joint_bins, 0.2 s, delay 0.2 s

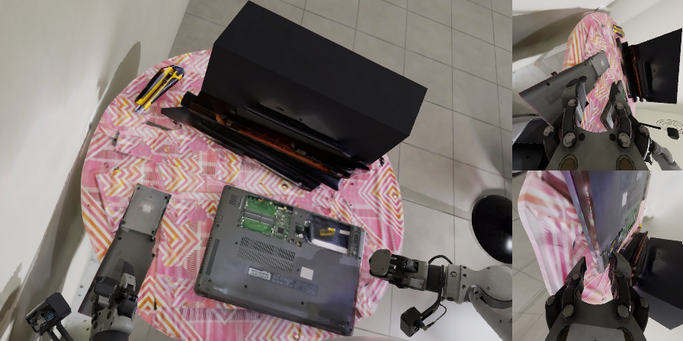R joints -118 -28 91 -88 -147 13 -52, 255 -326 34, 34 76 -56, 35 45 82, 42. L joints 137 -88 -87 -119 32 -3 -1, 267 217 85, 91 -9 -41, 30 -54 79, 39. Camera 151 201 868, 36 -29 -89, -11 -96 27

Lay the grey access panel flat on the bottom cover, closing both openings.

128 128 128 128 128 128 128 89 134 130 124 156 90 85 124 81
